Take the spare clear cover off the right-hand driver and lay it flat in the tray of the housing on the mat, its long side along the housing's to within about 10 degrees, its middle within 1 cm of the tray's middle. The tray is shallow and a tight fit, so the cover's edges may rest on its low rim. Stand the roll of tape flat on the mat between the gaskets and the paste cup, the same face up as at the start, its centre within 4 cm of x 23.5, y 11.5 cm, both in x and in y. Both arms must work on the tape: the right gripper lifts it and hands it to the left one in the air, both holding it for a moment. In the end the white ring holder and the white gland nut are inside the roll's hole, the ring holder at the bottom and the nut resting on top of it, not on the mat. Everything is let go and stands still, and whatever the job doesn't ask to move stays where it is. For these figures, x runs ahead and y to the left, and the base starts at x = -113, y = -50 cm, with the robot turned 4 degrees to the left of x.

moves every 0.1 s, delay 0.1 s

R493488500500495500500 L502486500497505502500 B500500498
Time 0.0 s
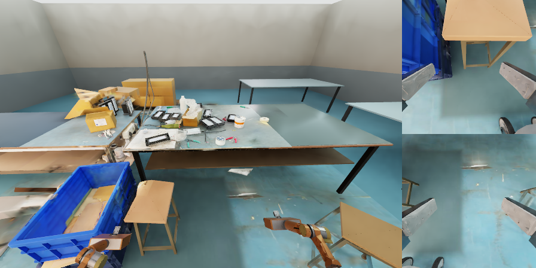C530 R608718367499582557600500502084e616653241 L388723348499581559600501500084e383652223 E500531

R490475503501490500500 L503471500494511504500
R482460503502484501500 L506453502491517506500
R476447503502480501500 L507440502489522508500
R475443504503478500500 L508433503489524508500
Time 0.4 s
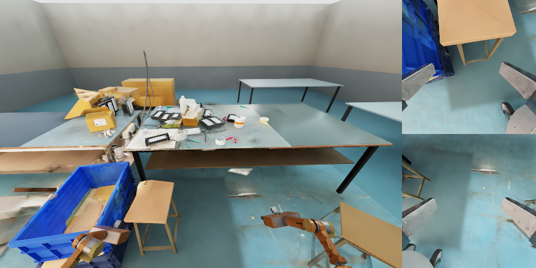C530 R597699365481581555595502531084e624652245 L393702349507589544596507472084e371650237 E500531

R474442504503477500500 L508432503488524508500
R473440505502477501500 L508432503488524508500
R473440505502478501500 L508431504488525509500
R473440505503478501500 L508431504488525509500
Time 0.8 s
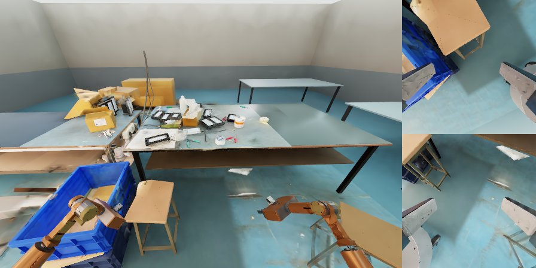C530 R583675365461580546578502563084e633649258 L397673350509597522577508437084e362642266 E500531

R473439505503477501500 L509431504488524508500
R474442506503478501500 L508433504489523508500
R475445506503480501500 L507436504490522508500
R483458505502486501500 L505453503492517506500
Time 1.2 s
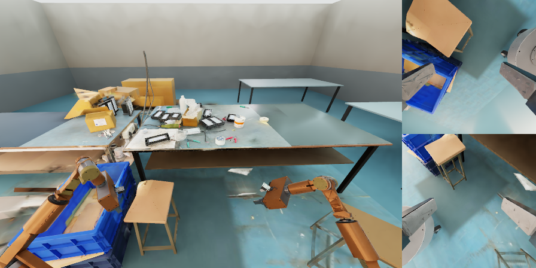C530 R572653365447578534555501583084e636644273 L402648351504600505554502416084e363631291 E500531

R489471506502491501500 L503468502495511504500
R496485505501496500500 L500485500498505502500
R502496503 L498497499
R503498504 L497500498
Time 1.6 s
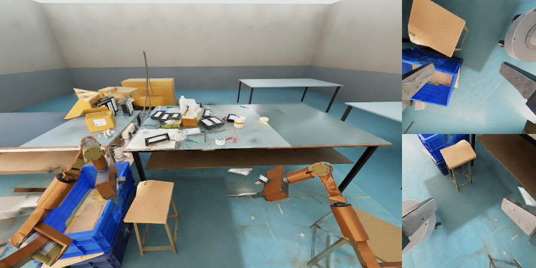C530 R568646366444577530547500588084e635641282 L403640353502600501545500411084e366624302 E500531

R502498504 L497501497
R502498504 L497501497
R502498504 L498500499
R502499502
hold
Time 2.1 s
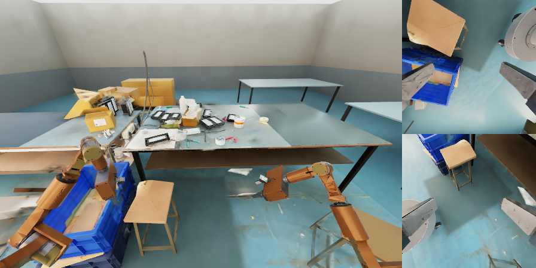C530 R569646366444577530548500588084e635641283 L403640352501600501545500411084e366625303 E500531

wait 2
B505500499
B510499498
B515499498
B518498497
B519498497
B519498497
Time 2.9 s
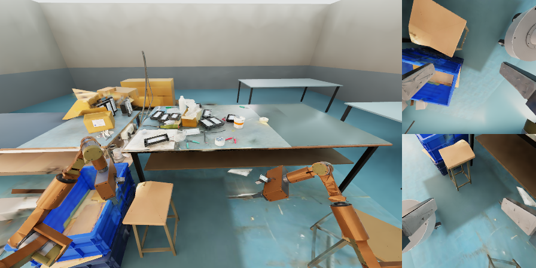C530 R567645365444577531549500587084e633640280 L401639353501600501544500410084e363624304 E500531

B519498497
B519498497
B519497497
B519497497
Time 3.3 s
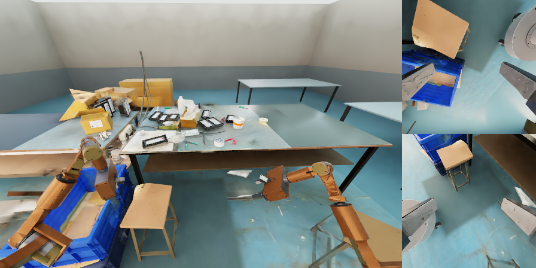C530 R567648365444577530548500588084e633643281 L401641353501600501545500411084e364626303 E500531

B519497496
B519498496
B519498496
B519498496
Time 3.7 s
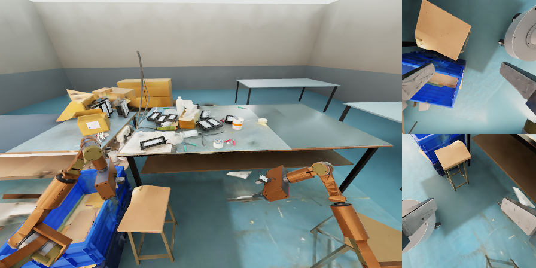C531 R566649367444577530547500588084e633644283 L400643352501600501546500411084e364627301 E500531

B519497497
B519497497
B520497497
B520498497
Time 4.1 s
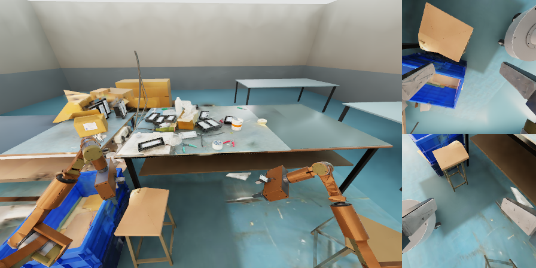C530 R568646362444577531549500587084e633641278 L402640351501600501544500410084e364624302 E500531

B520498497
B519498497
B519498497
B519497497
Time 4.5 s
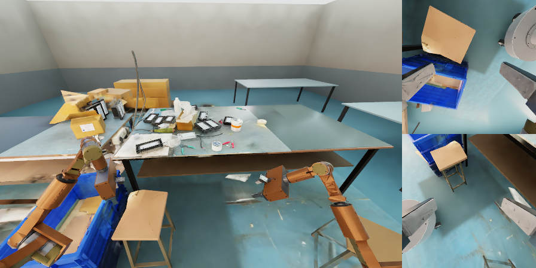C530 R568647369444577530547500588084e635642285 L402641355501600501546500411084e366626305 E500531

B519497497
B519497496
B519497496
B519498496
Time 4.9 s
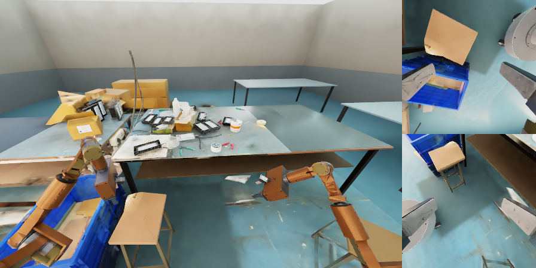C530 R566649364444577531549500587084e632643280 L400642352501600501544500410084e363627303 E500531

B519498497
B519498497
B519498497
B519497497
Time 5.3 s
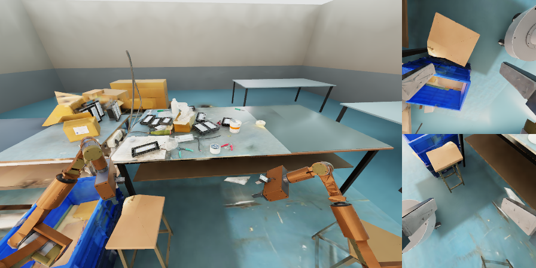C530 R568646365444577530548500588084e634641281 L402640352501600501545500411084e365625302 E500531

B519497497
B519497497
B520498496
B520498496
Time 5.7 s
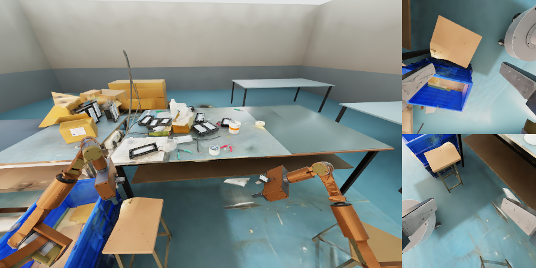C530 R567646368444577531549500587084e633641284 L401640356501600501544500410084e364624307 E500531

B520498497
B519498497
B519497497
B519497497
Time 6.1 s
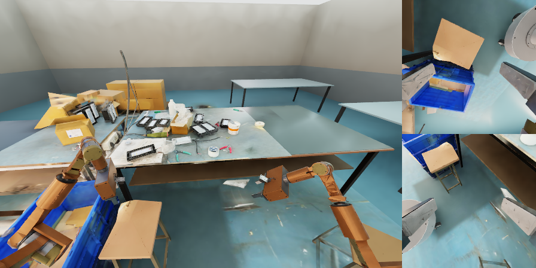C530 R567644367444577531549500587084e633639283 L401637355501600501544500410084e364622305 E500531

B519497497
B519498496
B519498496
B519498496
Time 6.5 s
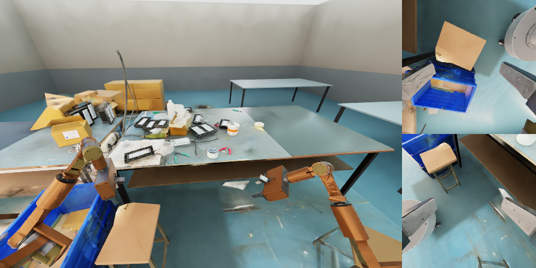C530 R568650367444577530548500588084e634645283 L402644354501600501545500411084e365628304 E500531

B519498497
B519497497
B519497497
B520497497
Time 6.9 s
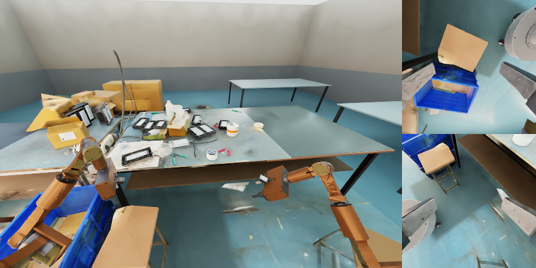C530 R568647365444577531549500587084e633642280 L402641353501600501544500410084e364626304 E500531

B520498497
B520498497
B519498496
B519498496
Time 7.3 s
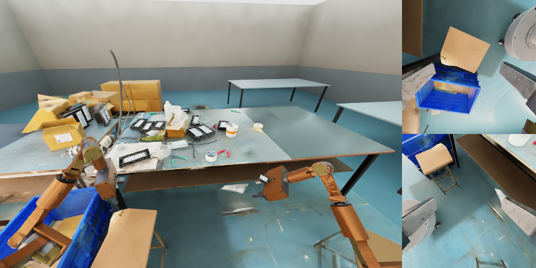C529 R570645367444577530548500588084e636640283 L404639355501600501545500411084e367623305 E500531

B519497497
B519497497
B519497497
B519498496
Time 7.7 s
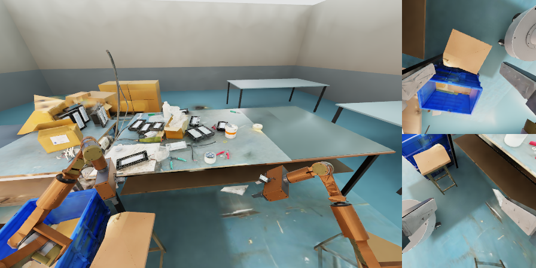C530 R567650367445577531549500587084e632645282 L401643356501600501544500410084e364628307 E500531

B519498496
B519498497
B519498497
B520497497
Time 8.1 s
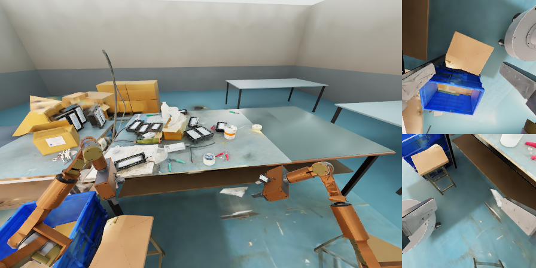C530 R569649364444577531549500587084e635643279 L403642352501600501544500410084e366627302 E500531

B520497497
B520497497
B519498496
B519498496
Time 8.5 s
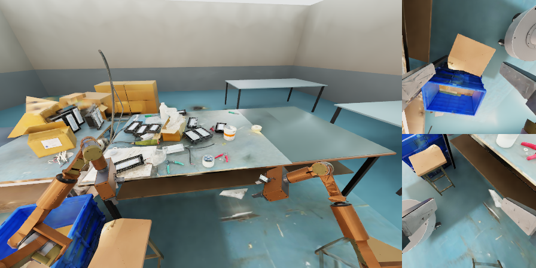C530 R568646365444577531549500587084e634641281 L402640353501600501544500410084e365624303 E500531

B519498496
B519498497
B519497497
B519497497
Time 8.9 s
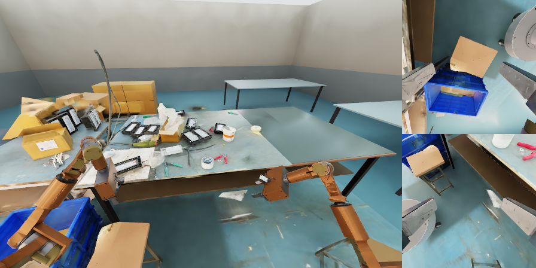C530 R569648365444577531548500587084e635643281 L402642353501600501545500410084e366626303 E500531

B519497497
B519498497
B520498497
B520498496
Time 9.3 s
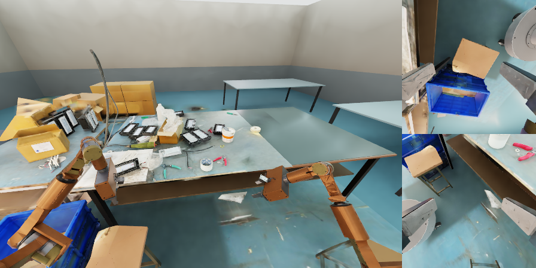C530 R563648368444577531549500587084e629643283 L397642357501600501544500410084e360626307 E500531

B520498496
B519498497
B519498497
B519497497
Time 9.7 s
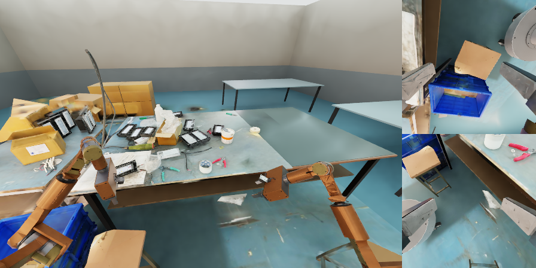C530 R567646365444577530548500588084e633641281 L401640352501600501545500411084e364624302 E500531

B519497497
B519497497
B519498496
B519498496
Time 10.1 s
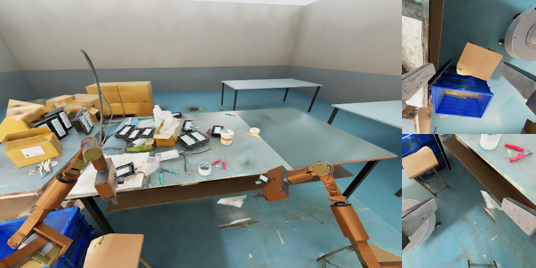C530 R566648365444577531549500587084e631643281 L399642354501600501544500410084e362626305 E500531

B519498497
B520498497
B520498497
B520497496
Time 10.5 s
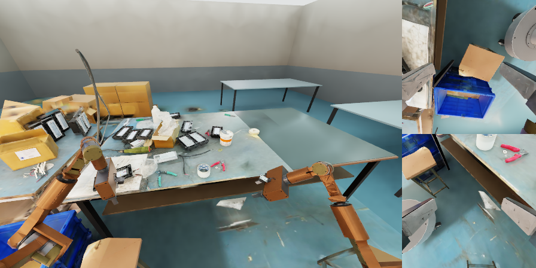C530 R566646364444577531549500587084e632640280 L400639352501600501544500410084e363624303 E500531

B519497496
B519497497
B519498497
B519498497
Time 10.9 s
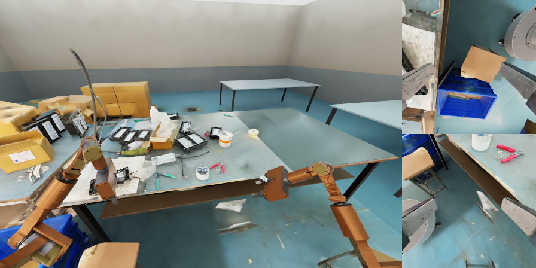C530 R569648366444577530548500588084e636643282 L403641352501600501545500411084e367626302 E500531

B519498497
B519498497
B519498496
B520498496
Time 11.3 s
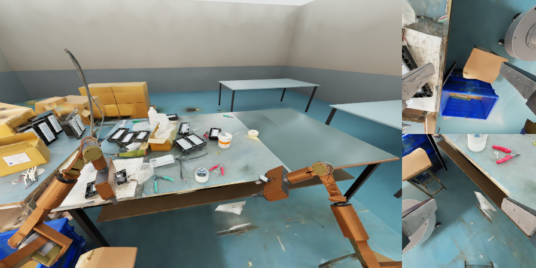C530 R566646366444577531549500587084e632641281 L400640354501600501544500410084e363624305 E500531

B520497497
B520497497
B519497497
B519498497
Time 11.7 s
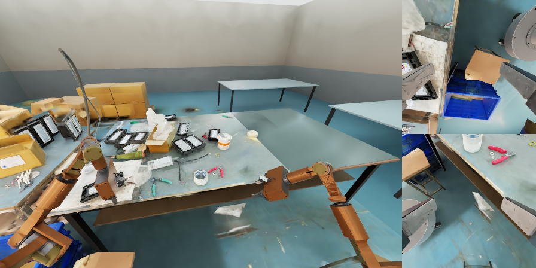C530 R571649366444577531548500588084e637644282 L405643354501600501545500410084e368627304 E500531

B519498497
B519498496
B519498496
B519498497
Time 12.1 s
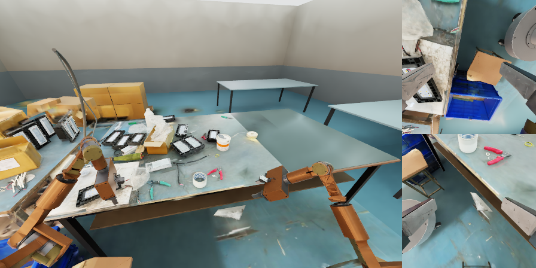C530 R571647368444577531549500587084e637642284 L405641356501600501544500410084e368626307 E500531

B519498497
B520498497
B520497497
B520497497
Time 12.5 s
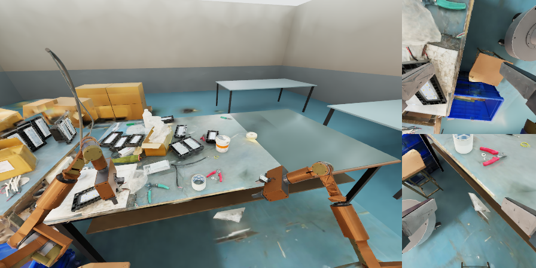C530 R567645367444577530548500588084e634640283 L401639354501600501545500411084e364623304 E500531

B520497496
B519498496
B519498497
B519498497
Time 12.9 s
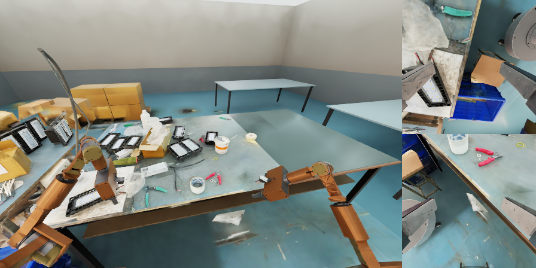C530 R568647365445577531549500587084e633642280 L401641354501600501544500410084e364626305 E500531

B519498497
B519498497
B519498496
B519498496
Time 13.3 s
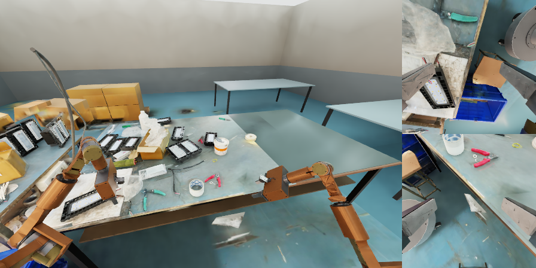C530 R567647366444577530548500588084e633642282 L401641353501600501545500411084e364625304 E500531

B519497497
B520497497
B520497497
B520498496
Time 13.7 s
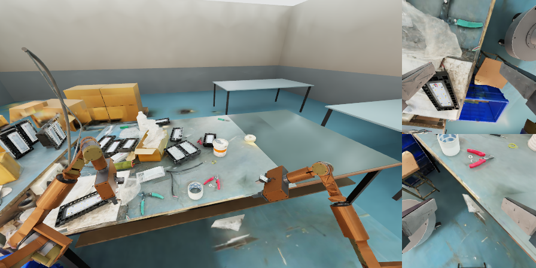C530 R568649364444577531549500587084e633644280 L402643352501600501544500410084e364627303 E500531

B520498497
B519498497
B519498497
B519498497
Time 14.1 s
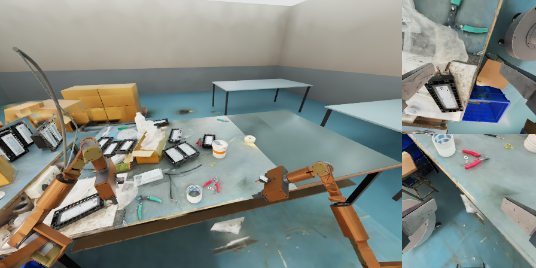C530 R568648362444577531549500587084e634643278 L402641350501600501544500410084e365626301 E500531

B519498496
B519498496
B519498497
B519497497
